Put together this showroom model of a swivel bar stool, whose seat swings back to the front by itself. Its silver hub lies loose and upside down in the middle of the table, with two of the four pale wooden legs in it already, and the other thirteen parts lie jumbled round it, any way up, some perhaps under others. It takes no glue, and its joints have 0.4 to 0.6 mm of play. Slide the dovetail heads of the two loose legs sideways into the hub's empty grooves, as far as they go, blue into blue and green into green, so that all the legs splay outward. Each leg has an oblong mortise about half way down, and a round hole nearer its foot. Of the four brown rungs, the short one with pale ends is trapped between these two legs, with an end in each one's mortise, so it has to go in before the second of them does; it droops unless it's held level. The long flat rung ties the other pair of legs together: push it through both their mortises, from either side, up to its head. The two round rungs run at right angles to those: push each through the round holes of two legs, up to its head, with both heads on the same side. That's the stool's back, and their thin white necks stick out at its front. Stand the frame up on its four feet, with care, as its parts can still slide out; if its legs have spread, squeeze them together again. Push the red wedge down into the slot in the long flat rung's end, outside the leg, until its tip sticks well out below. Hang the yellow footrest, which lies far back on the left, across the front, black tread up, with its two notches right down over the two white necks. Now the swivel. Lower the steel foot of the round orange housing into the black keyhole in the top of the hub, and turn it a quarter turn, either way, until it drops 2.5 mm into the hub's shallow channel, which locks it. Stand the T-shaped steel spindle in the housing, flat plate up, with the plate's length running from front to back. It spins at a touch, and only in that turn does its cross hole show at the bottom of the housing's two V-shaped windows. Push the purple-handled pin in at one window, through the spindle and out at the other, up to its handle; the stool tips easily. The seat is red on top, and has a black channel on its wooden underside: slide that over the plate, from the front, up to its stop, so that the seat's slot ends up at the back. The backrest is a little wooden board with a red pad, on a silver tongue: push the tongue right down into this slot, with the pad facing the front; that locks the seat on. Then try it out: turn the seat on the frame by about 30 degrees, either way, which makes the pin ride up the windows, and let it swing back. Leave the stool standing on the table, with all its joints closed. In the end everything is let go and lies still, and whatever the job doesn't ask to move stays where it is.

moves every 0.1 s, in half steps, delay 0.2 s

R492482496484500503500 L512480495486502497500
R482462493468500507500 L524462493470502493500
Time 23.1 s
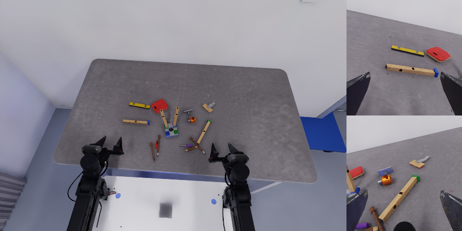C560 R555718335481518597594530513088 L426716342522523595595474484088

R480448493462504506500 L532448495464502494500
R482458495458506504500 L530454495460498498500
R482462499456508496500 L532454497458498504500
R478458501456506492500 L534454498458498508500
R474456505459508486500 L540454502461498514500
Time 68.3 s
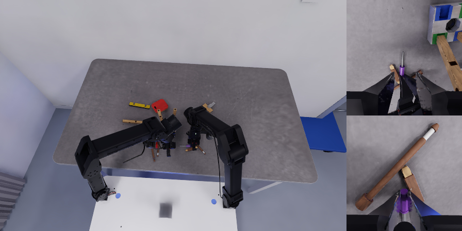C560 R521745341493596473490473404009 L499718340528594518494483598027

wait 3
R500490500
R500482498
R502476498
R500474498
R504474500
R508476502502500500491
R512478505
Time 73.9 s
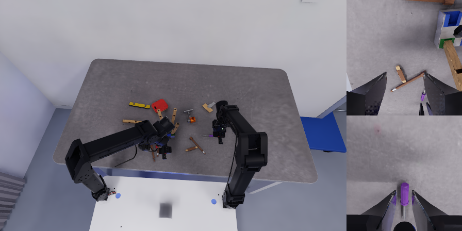C560 R553740357494600501493501400021 L494719336537592515492487599048

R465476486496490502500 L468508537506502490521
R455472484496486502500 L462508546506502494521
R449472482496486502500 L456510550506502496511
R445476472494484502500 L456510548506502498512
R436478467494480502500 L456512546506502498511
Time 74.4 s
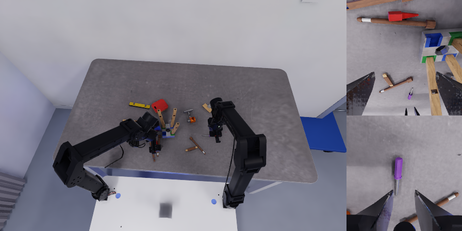C560 R546733354494600498503498400026 L483722346546587517488487598076

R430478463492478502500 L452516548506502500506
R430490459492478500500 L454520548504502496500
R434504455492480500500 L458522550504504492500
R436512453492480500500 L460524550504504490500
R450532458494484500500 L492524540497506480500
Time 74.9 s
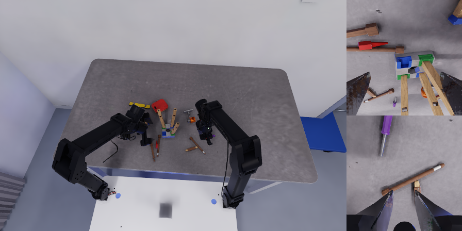C560 R531730346496600492521493402026 L471726357548585520486485598087

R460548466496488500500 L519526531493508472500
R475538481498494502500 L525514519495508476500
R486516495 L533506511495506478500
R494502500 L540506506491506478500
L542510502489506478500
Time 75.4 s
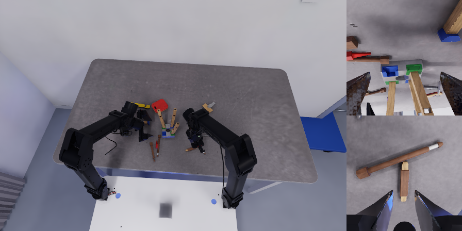C560 R522737338497599489532490406026 L471732364562577514487492599087

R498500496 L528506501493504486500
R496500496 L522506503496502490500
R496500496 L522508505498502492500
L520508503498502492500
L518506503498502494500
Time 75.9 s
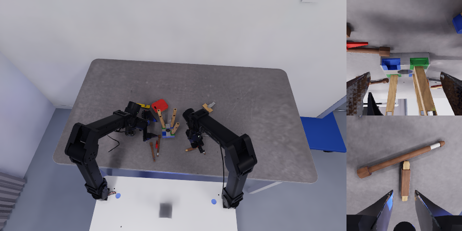C560 R522737338497599488532490406026 L477734364570571508489499599087

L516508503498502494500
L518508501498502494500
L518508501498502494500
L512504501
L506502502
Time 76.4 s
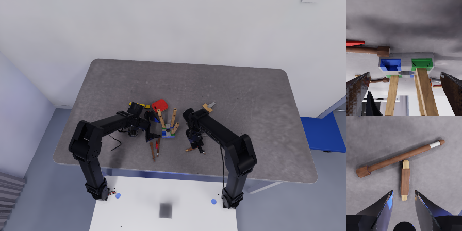C560 R522737338497599488532490406026 L481736364573568506491501600087

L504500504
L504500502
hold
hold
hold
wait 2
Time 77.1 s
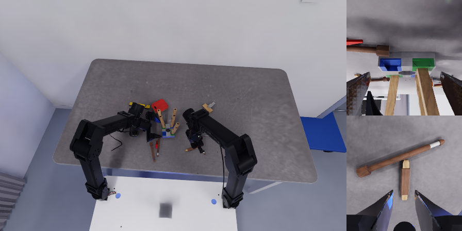C560 R522737338497599488532490406026 L482736364574567505491502600087

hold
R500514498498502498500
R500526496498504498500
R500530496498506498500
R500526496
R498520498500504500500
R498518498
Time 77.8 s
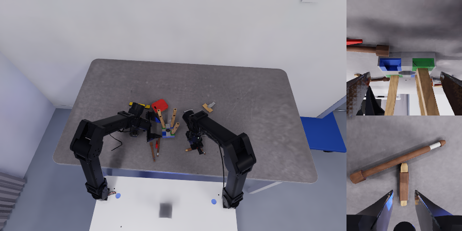C560 R522741337497599487529489405026 L482736364574567505491502600087

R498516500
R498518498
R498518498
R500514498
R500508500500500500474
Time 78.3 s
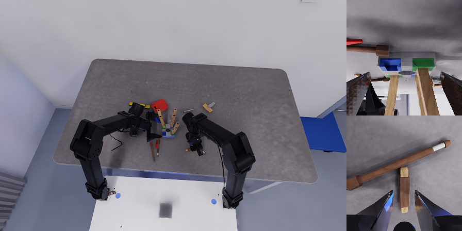C560 R521745337497599488528489405026 L482736364574567505491502600087

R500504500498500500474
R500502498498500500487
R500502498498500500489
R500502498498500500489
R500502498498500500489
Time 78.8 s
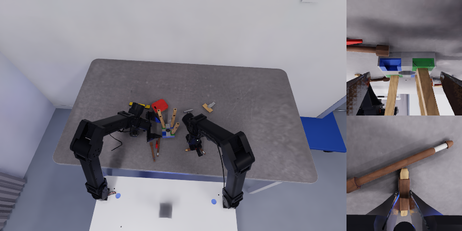C560 R521745337497599487528489405012 L482736364574567505491502600087

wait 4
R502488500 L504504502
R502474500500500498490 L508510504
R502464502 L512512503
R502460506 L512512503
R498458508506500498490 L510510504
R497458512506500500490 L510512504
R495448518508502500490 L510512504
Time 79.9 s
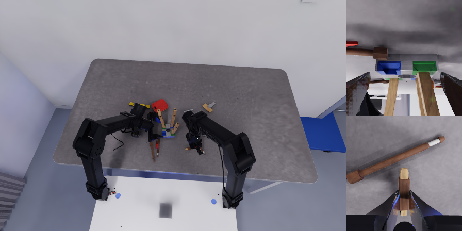C560 R521740337496599486528488405012 L484738364574567504492503600087

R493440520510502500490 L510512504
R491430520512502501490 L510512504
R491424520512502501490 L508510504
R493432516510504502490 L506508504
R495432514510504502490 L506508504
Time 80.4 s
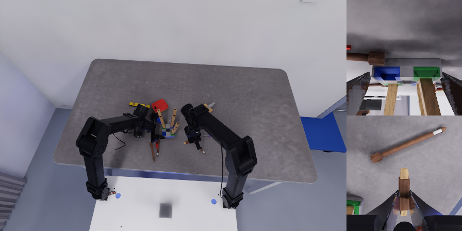C560 R518727341493599492527494404012 L487741365574567504492503600087

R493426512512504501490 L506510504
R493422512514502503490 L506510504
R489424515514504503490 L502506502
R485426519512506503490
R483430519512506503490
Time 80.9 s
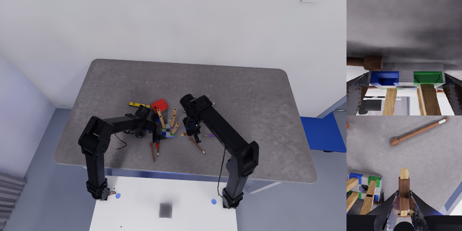C560 R514709345488599501525504403012 L489743365574567505492502600087

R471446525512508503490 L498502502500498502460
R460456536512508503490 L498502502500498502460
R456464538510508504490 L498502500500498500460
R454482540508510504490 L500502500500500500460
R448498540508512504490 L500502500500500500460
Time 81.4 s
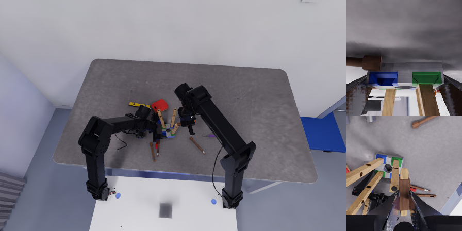C560 R504696353483598510520513403012 L489743365574567505491502600078

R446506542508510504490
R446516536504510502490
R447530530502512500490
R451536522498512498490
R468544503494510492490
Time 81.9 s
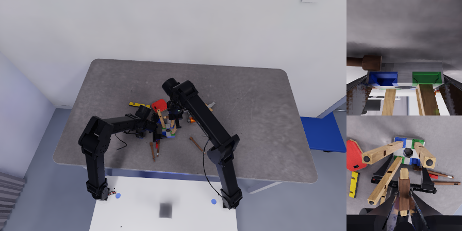C560 R492699360481597512513515402012 L489743365574567505491502600078

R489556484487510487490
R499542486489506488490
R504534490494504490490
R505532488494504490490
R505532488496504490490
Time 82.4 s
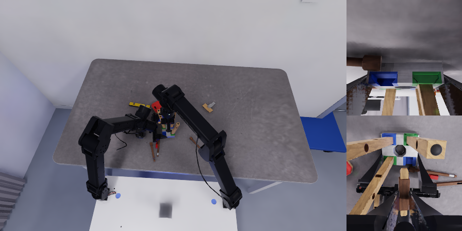C560 R486711359487599504509505400012 L489743365574567505491502600078

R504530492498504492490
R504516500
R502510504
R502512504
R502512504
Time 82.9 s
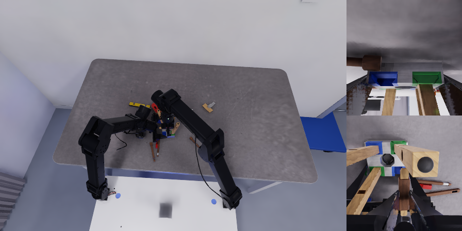C560 R487719356493600498507498400012 L489743365574567505491502600078

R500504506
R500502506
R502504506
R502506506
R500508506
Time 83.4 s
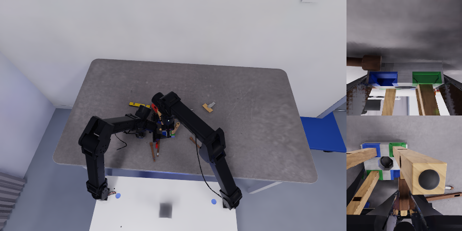C560 R487723355493600498506498400012 L489743365574567505491502600078

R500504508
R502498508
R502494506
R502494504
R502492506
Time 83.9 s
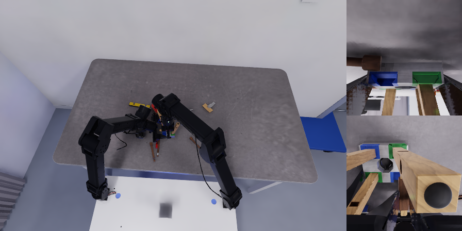C560 R487725356493600498506499400012 L489743365574567505491502600078

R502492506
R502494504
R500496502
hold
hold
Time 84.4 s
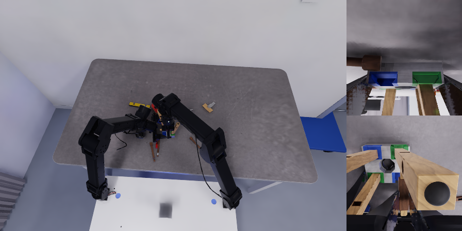C560 R487724356493600500506500400012 L489743365574567505491502600078

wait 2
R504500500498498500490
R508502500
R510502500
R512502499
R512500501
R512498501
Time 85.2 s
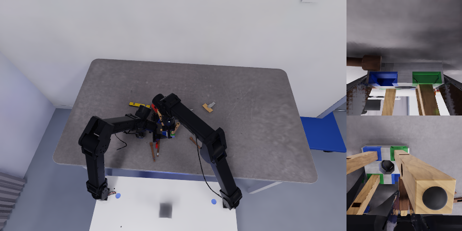C560 R488724356494600500507500400012 L489743365574567505491502600078

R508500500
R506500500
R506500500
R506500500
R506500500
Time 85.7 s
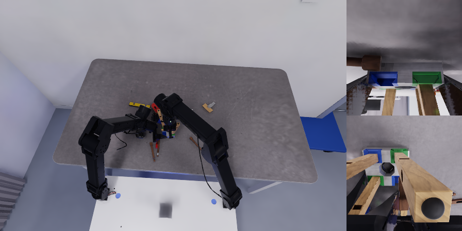C560 R489724356493600500507500400012 L489743365574567505491502600078

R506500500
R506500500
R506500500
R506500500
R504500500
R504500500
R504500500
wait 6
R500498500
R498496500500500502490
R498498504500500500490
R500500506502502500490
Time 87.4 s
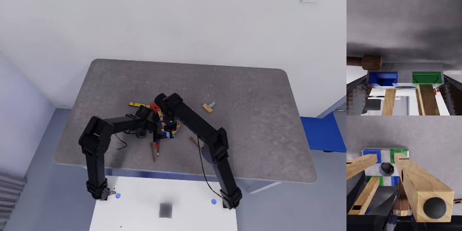C560 R490724356493600499508499400012 L489743365574567505491502600078

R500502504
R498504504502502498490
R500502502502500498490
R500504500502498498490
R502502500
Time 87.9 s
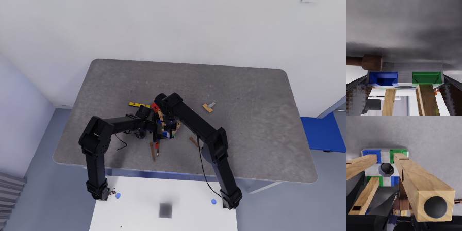C560 R490724356493600498507499400012 L489743365574567505491502600078

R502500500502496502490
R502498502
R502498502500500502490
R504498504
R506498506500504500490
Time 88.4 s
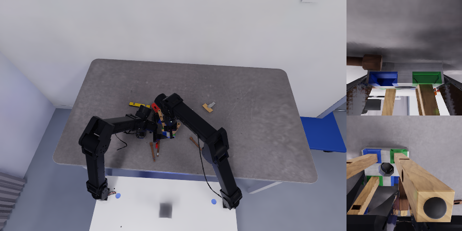C560 R490724356493600499509500400012 L489743365574567505491502600078

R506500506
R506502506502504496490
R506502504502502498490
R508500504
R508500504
